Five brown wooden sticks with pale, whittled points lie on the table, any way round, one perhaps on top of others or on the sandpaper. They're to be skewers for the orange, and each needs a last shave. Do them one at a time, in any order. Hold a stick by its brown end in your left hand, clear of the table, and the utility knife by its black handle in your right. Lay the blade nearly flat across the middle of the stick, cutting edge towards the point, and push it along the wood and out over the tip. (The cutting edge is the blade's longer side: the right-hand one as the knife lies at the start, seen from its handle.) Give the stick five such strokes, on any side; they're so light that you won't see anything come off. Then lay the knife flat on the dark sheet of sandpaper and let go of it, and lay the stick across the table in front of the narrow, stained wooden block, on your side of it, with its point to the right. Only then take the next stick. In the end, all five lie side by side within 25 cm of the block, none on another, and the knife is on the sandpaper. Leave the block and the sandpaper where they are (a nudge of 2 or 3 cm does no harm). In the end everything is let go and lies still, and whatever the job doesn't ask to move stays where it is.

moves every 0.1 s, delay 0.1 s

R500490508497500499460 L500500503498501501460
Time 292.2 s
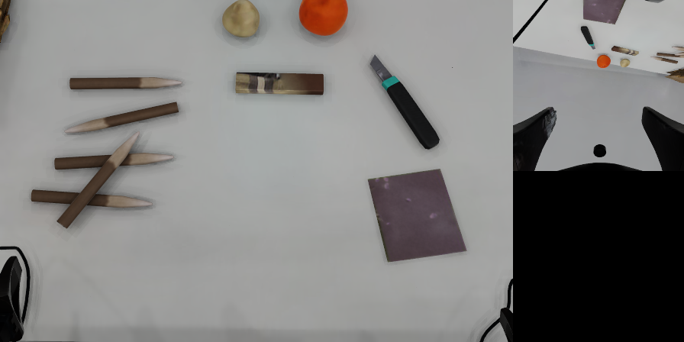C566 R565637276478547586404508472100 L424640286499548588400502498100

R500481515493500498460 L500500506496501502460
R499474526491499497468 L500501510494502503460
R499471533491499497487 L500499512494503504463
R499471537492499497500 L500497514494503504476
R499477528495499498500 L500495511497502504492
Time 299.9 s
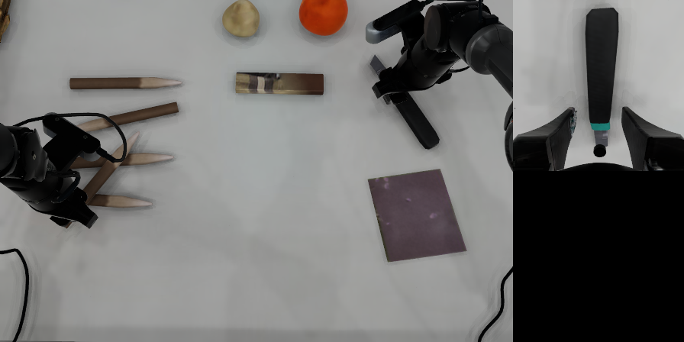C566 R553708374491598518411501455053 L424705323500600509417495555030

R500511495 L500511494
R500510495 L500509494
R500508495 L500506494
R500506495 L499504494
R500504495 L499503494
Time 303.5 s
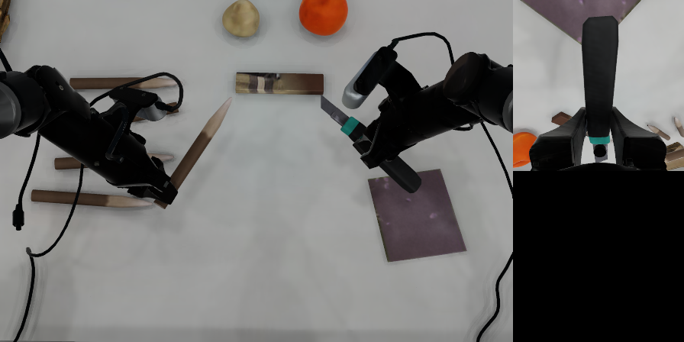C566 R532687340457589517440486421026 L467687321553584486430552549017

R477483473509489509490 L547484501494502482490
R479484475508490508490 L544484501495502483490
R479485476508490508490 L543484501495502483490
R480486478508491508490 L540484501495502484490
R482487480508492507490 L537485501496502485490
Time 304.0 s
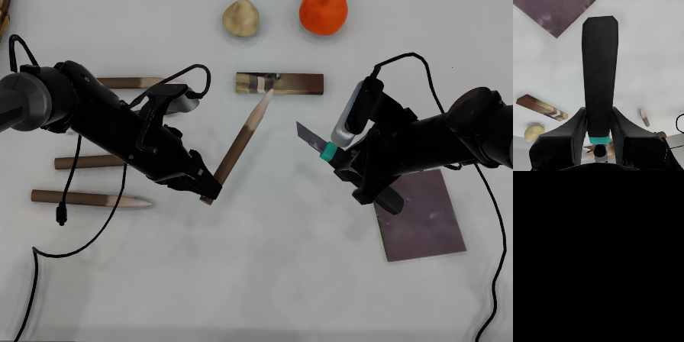C566 R524683329446582519453489412026 L483684321568570480442569544017

R485489485507493506490 L531486501497502487490
R487492490505495505490 L526487501498502489490
R489494494504496504490 L522487501498502490490
R491496495504497503490 L520488500498502491490
R492496496503497503490 L518489500499501492490
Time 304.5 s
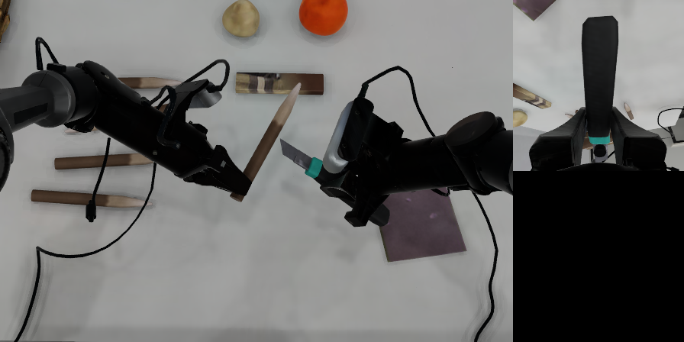C566 R520682324441578519460492409026 L491682321576561476450577540017

R493496497503498503490 L516489500499501493490
R495497501502498502490 L512490500500502494490
R497498505 L509491500500502496490
R498499508 L507492500500502496490
R498499507 L507492500500502497490
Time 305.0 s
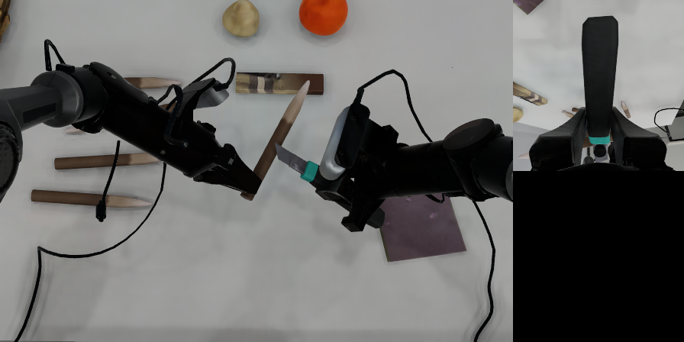C566 R519683324440577520461493408026 L494681321578558476453579540017

R497498506 L506492500500502497490
R498497505 L506492500500501497490
R498496505 L505494499
R498496504 L503496499
R498496504 L502497500
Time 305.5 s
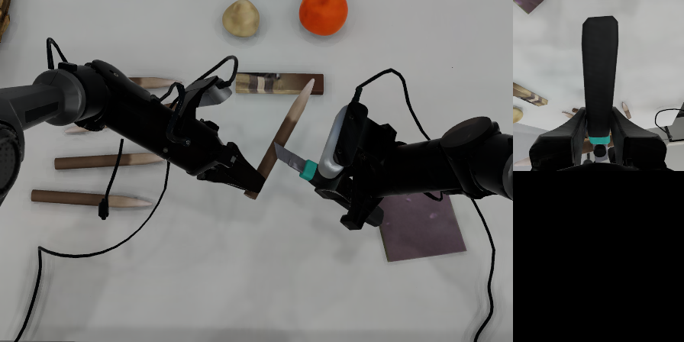C566 R518683325440577520461493408026 L495680321579557475455580540017

R498497503 L501498501
R499498501
hold
hold
hold
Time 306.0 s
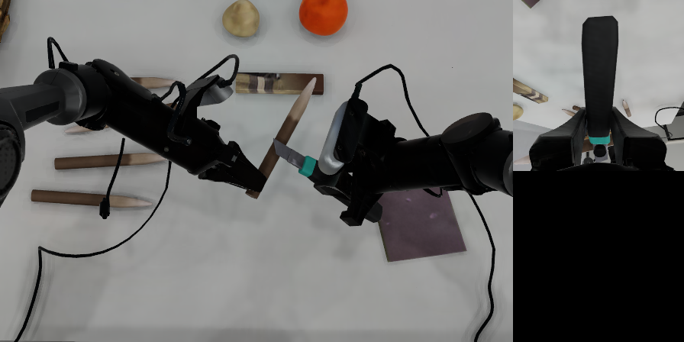C566 R518682325439576520462493408026 L495679321579556475455580540017

hold
R498506505500502500490
R497511511499503500490
R504508523
R511502534
R518498539 L500499498
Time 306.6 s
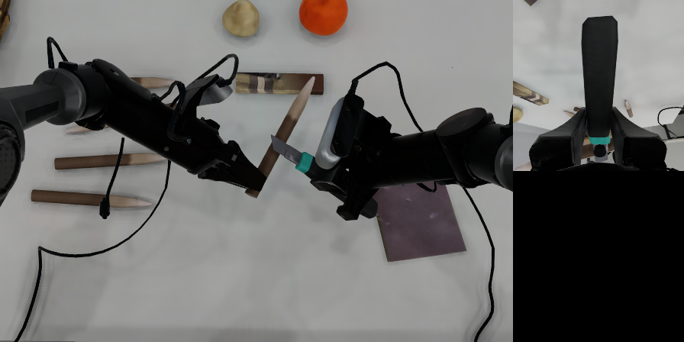C566 R518684331438576520462493408026 L495679322579557476455580539017

R521499540 L500499498
R520500538 L500499498
R519501537
R519502537
R518502538
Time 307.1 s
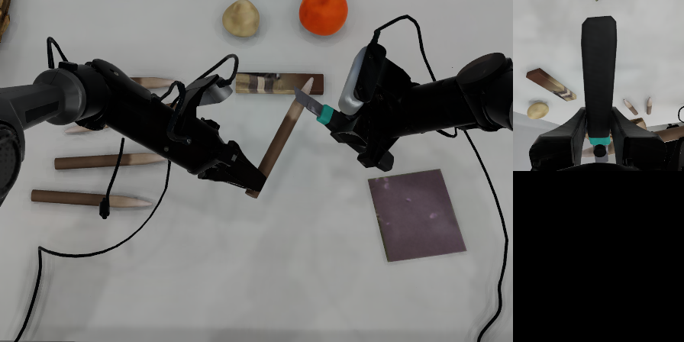C566 R526683348438576521461493408026 L495679322579556475455580540017

R518502538
R513493513
R508484488
R497485468
R488489459
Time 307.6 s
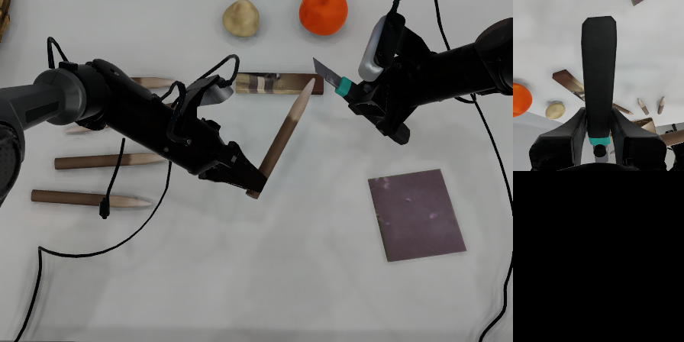C566 R531681353439576520460492409026 L495679321579556475456580541017

R485496459
R480500461
R479502463
R480503464
R479506464
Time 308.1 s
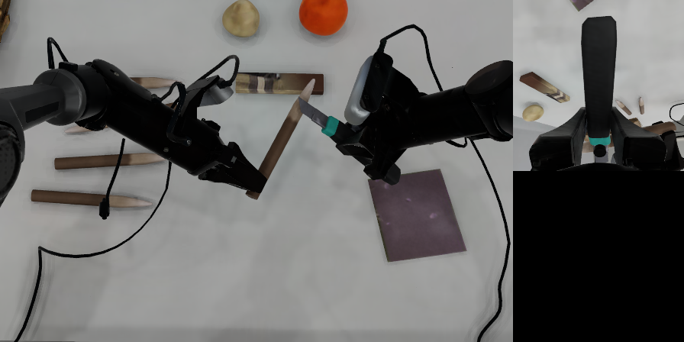C566 R524681336439577518461491408026 L495679321579556475456580540017

R478508465
R479508466
R487508485
R495509504
R506505523
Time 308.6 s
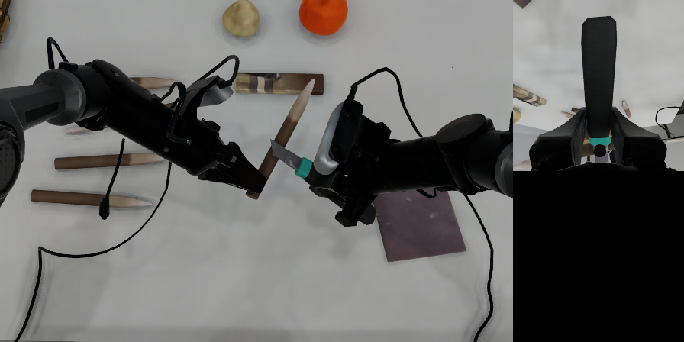C566 R516684326438576519461491408026 L495679321579556475456580540017

R514502535
R516499532
R517498531
R517499531
R514499527
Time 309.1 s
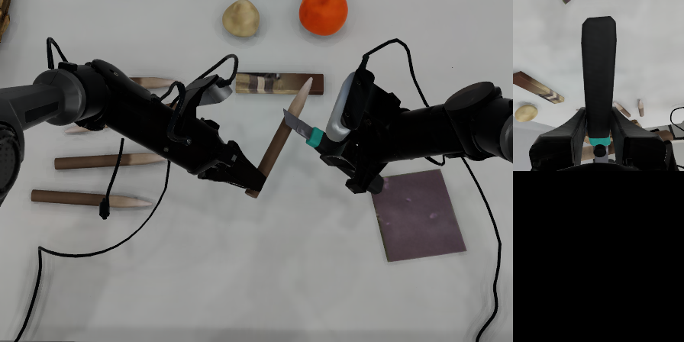C566 R522684340438576521461493408026 L495680322579557476454580539017

R515501530 L501499498
R516502533
R512501527
R514501528
R514501530
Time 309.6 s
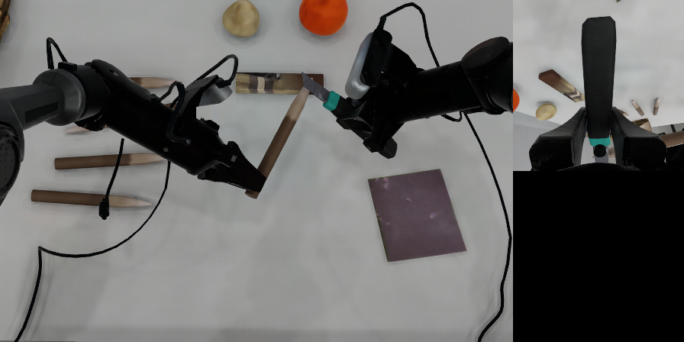C566 R528684353438576521461493408026 L495679321579556475455580540017

R511492510
R509483487
R498484467
R489489459
R485495460
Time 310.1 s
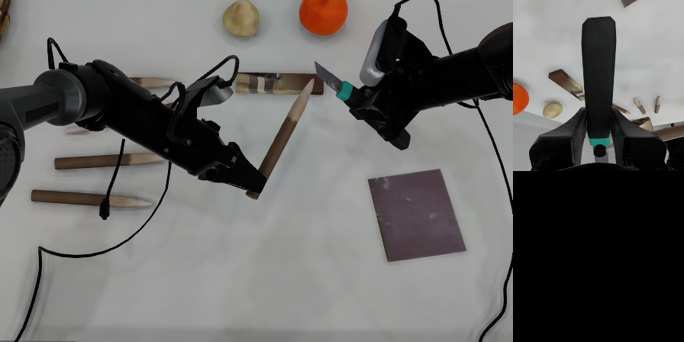C566 R531680349439577519460491409026 L495679321579556475456580540017

R480500461
R479502463
R480503464
R479506464
R478507464
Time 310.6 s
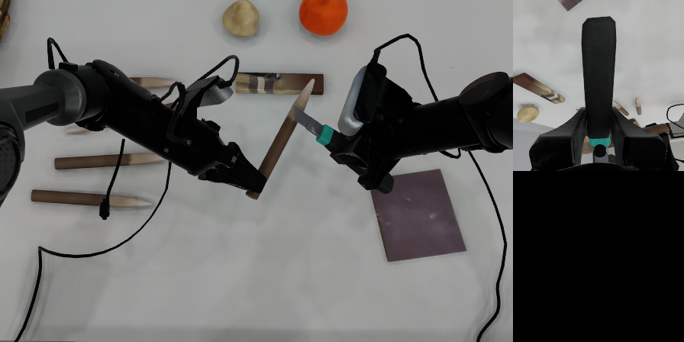C566 R522682333438577519461491408026 L495679321579556475456580540017

R479508466
R487509485
R494510504
R506505523
R514502534
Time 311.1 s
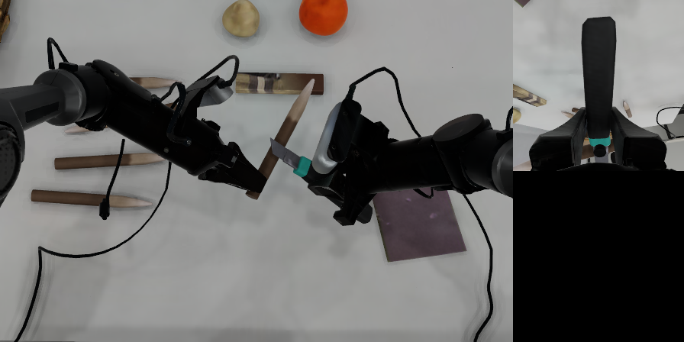C566 R516685328438576519461492408026 L495679321579556475455580540017

R516499532
R517499532
R517499532
R514499527
R515501530
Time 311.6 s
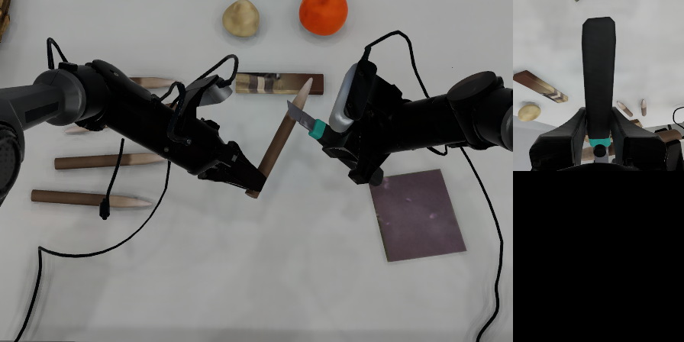C566 R523684343438576521461493408026 L495679322579557476455580539017

R515502533
R512502527
R514502527
R514501529
R512491509
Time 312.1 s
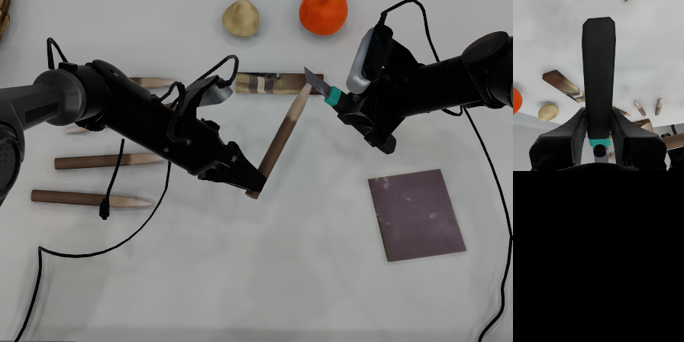C566 R529685355438576520461493408026 L495679321579556475455580540017

R509482487
R498484468
R489488459
R485495460
R480500461
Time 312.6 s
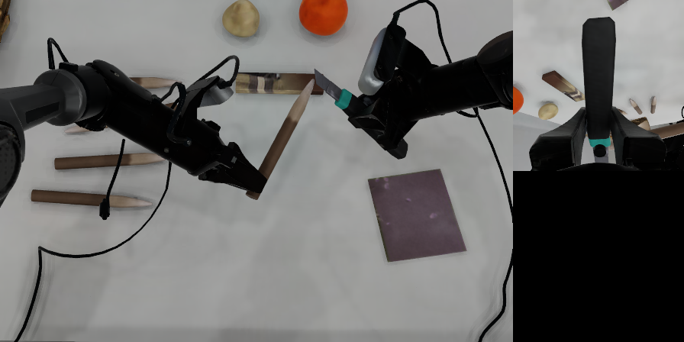C566 R529681346439577519460491409026 L495679321579556475456580540017

R479502463
R480503464
R479505464
R478507464
R479508466
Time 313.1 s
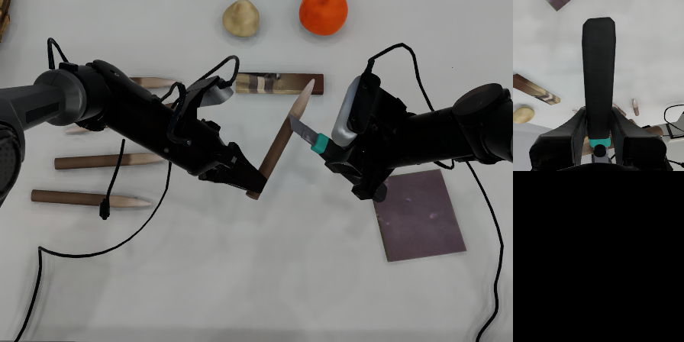C566 R520683330439577519461491408026 L495679321579556475456580540017

R487510486
R494511505
R506506524
R514502535
R516499532
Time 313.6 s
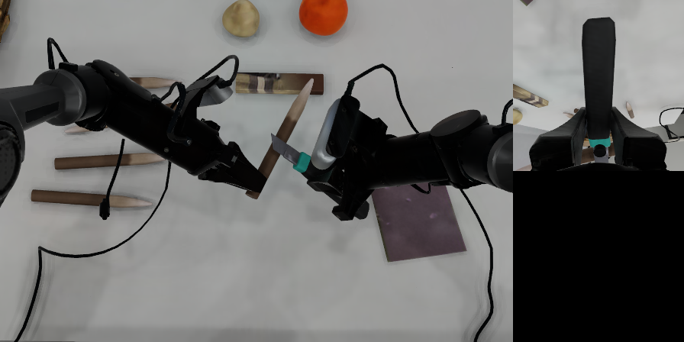C566 R517686332438576520461493408026 L495679321579557475455580539017

R517499531
R516499531
R514499527
R515501530
R516502533
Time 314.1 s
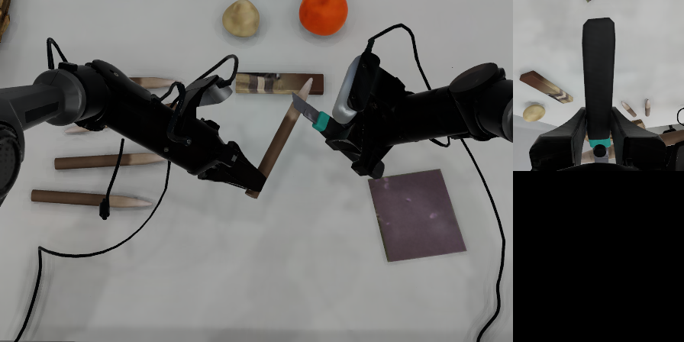C566 R524685345438576521461493408026 L495679321579557475455580539017

R512501527
R513501527
R513501529
R512491510
R510481487
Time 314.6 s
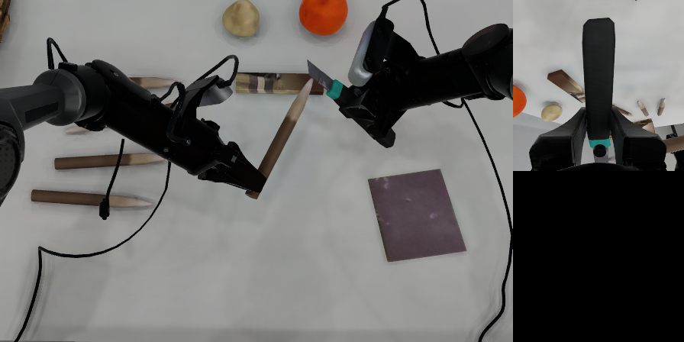C566 R530685357438576521460493409026 L495679321579556475456580540017

R499483467
R489488459
R485495460
R481500461
R480502463
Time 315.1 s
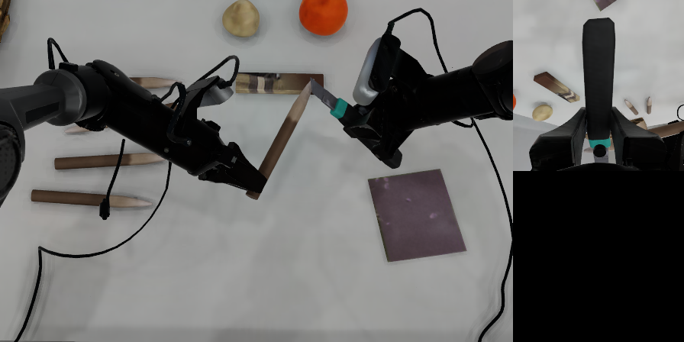C566 R527681343439577518461490409026 L495679321579556475456580540017

R480503464
R479505464
R478507464
R478508466
R486510486
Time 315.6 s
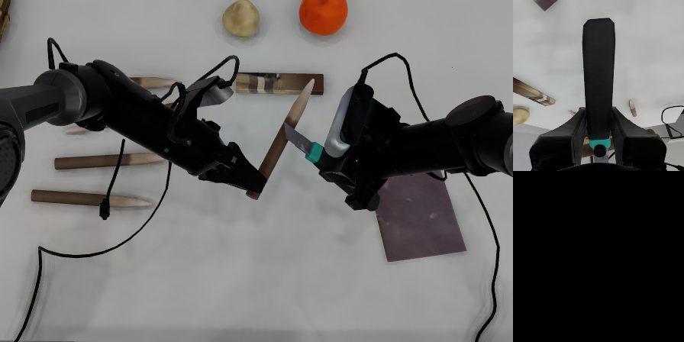C566 R518684328438577519461491408026 L495679321579556475456580540017

R493512505
R506507524
R514503534
R516499532
R517499531
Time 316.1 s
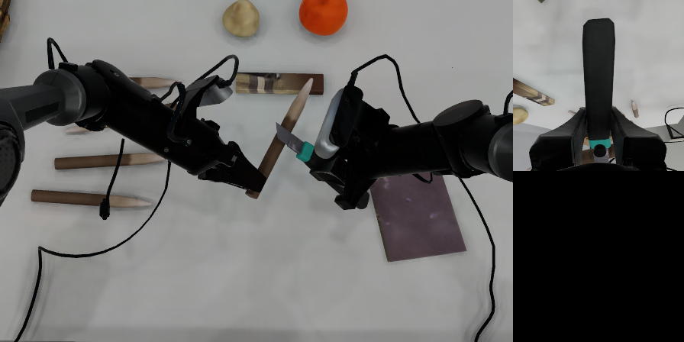C566 R519686335439576521460494408026 L495679321579557475455580539017

R516499532
R514499528
R514500528
R513502525
R511501524
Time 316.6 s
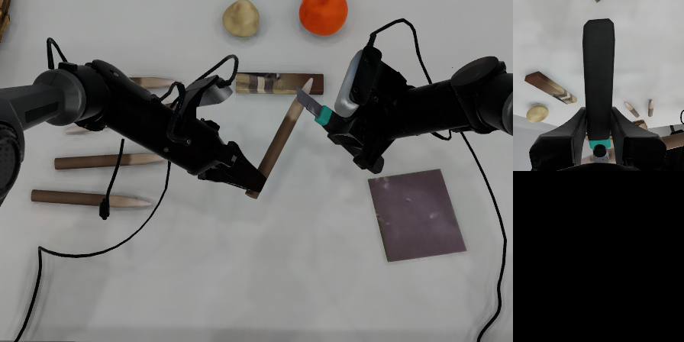C566 R525686348438576521461493408026 L495679321579556475455580539017

R509502518
R507501514
R506501512
R505501511
R505501510
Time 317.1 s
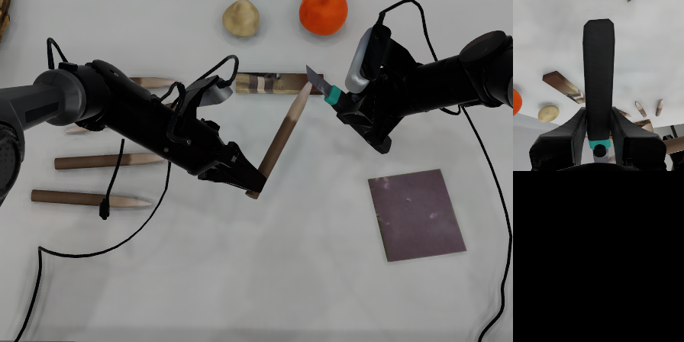C566 R528686355438576520461493408026 L495679321579556475455580540017

R504501508
R504501508
R504500508
R504500508
R503500505
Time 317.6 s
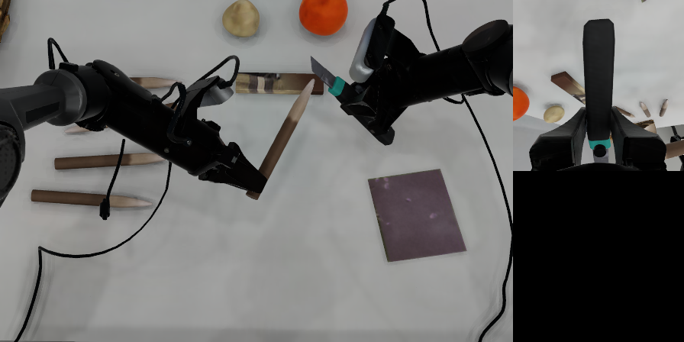C566 R529686358438576520461492408026 L495679321579556475456580540017

R502500502
hold
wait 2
R505503495498502497490
R509506489496504495490
R516511479492507490490
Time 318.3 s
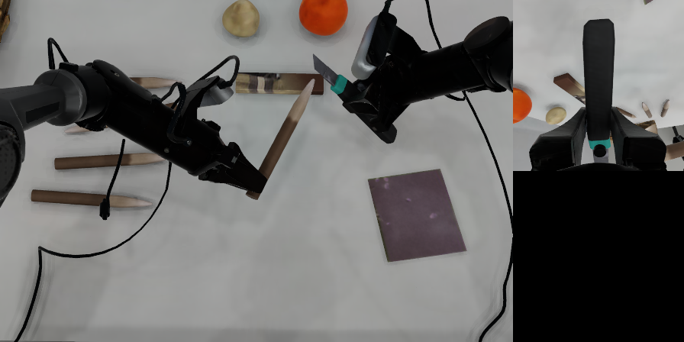C566 R531687357440578519460491409026 L495679321579556475456580540017

R521514473489510487490
R524516469489512484490 L498502505504502502490
R524517467489513483490 L497504510507503503490
R524517466490513482490 L495508517512506507490
R524517467490513482490 L493513522516509510490
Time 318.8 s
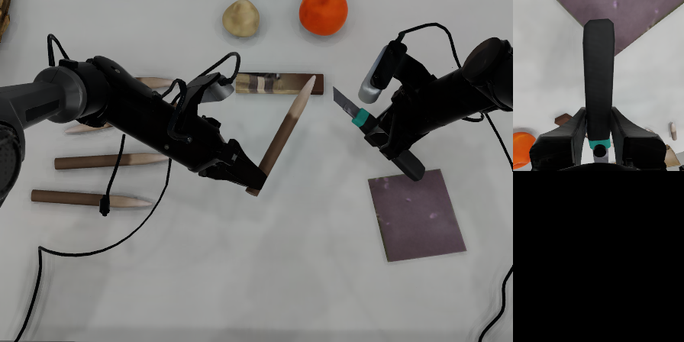C566 R540694344459591511444485419026 L495679324577559476455577545017

R516510479494509488490 L494513517513507508490
R517511479495509488490 L493516516513508509490
R519513476496510486490 L493518519514510510490
R514510481497508489490 L495515515511508508490
R515513479497509488490 L494516517512509509490
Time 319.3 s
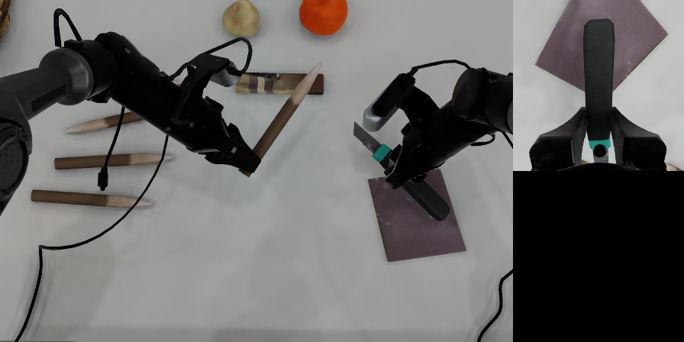C566 R548699333479598503430487430026 L492683332568571480454562564017

R517515477497510487490 L493517520514511511490
R517518477497510487490 L492519525516513513490
R516518479497508488490 L491520527517514514490
R510516487499505492490 L491520527516515514490
R506517490500503494490 L490520527516515514490
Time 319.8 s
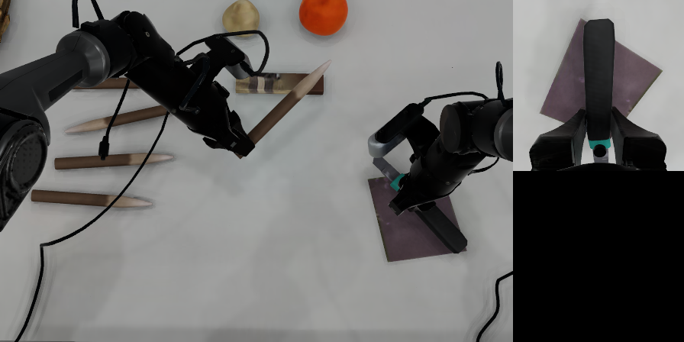C566 R554704325494600499421495439026 L489688341554583485459541581017

R502518493500502497490 L490520527515516514490
R500518496 L490520527515516515490
R499513497 L491520527514516515490
R499508497 L491520527514517515490
R499504497501499499528 L491521527513517515490
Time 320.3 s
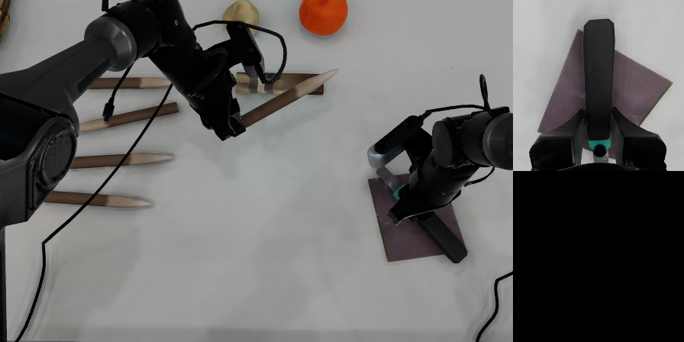C566 R555709324497600499419497441026 L486694353536593493473517595017

R499503497501499499528 L491521526512518516490
R499503497501499500522 L490522526510518516490
R499503497 L490523525509518517490
R499497498 L491524522507516515490
R498491498 L492524518506514513490
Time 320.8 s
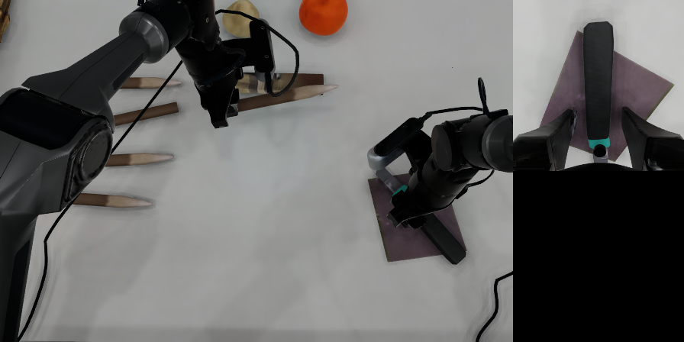C566 R555710323497600499419497441052 L482701364517599502494499600017

R499488499 L493522513505512511490
R499489499 L495516508503508507490
R500488499 L498514505502505505490
R500488499 L499513503501503503490
R500486499 L500514502501502502490
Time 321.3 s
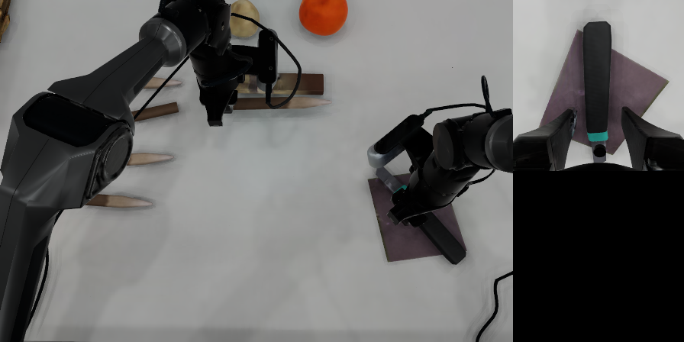C566 R554707323497600500419497441052 L481706368509600504504495600017

R500486500 L500514501
R500486501 L500514502
R500487502 L500514502
R499487503 L500514502501502502490
R499490503 L499512501501502502490
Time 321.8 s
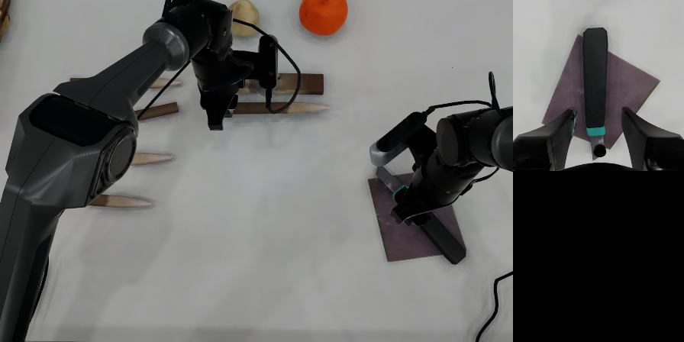C566 R555703323497600499420497441052 L480709367508600503504496600017

R499492504 L500509502
R499494503 L501506503
R499494504 L501505503
R499494504 L501505503
R499494504 L501505502
R499495503 L501504502
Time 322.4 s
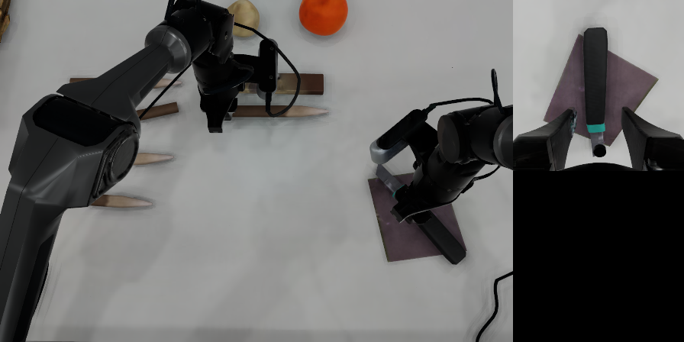C566 R554702323497600500420497441052 L480711367507600504505496600017

R500497501 L500503501
L500501501
hold
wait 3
L500500500500500500514
L500500500500500500512
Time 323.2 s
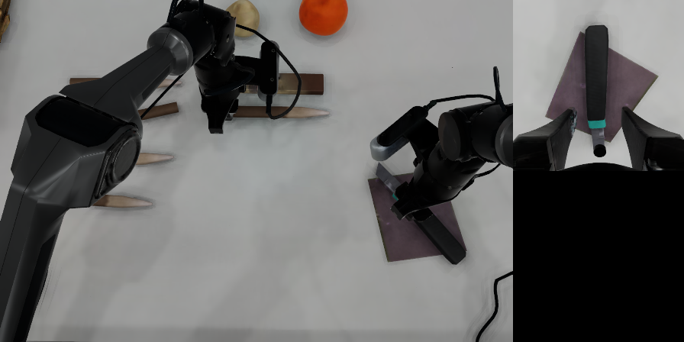C566 R554701324497600500420497441052 L480711368507600504506495600019

L500500500500500500509
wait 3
L499488499
L498476499
L485473492
L473474485
